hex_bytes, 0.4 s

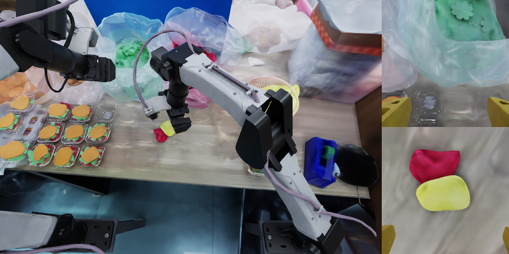R -63 505 302, -22 97 -10, -41 0 91, 94. L -274 367 375, 4 82 57, 100 0 -6, 67. Camera 569, 1 89 46, 100 -1 0

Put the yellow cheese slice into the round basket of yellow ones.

80380780B8077FB7FE00080080080080080080048D
